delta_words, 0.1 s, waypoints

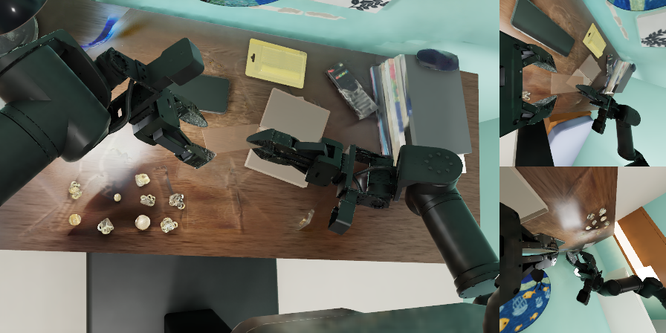R 232 742 137, -93 21 30, -7 -91 42, 2. L 150 744 130, 75 64 -17, 16 -42 -89, 63. Camera 856, 29 95 11, 96 -29 0

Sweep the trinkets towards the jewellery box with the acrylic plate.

R left 1 down 1 tipaway 0 close 2 L left 20 up 18 away 2 tipaway 10 tipleft 1 open 1
